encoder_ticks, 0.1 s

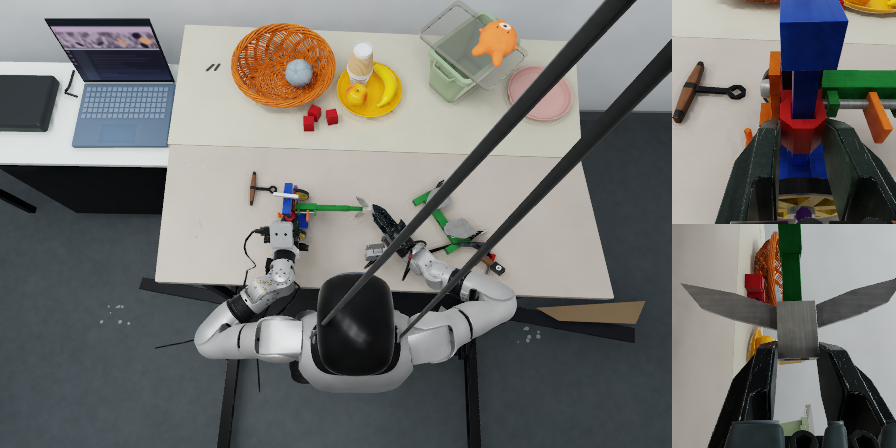R joints -40 -64 72 -20 -27 17 -31, 311 -58 93, 80 61 1, 1 -2 100, 22. L joints -6 58 -22 -47 -66 21 53, 286 146 83, 94 -5 -35, -3 -100 5, 22. Camera -37 39 1046, 31 0 -95, 1 -100 1
1590,1317,2863,1819,1743,2246,1694,22,1981,2707,1802,1508,1297,2284,2656,22

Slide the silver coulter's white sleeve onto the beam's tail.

1585,1338,2869,1813,1729,2268,1708,0,1981,2707,1802,1508,1297,2284,2656,0
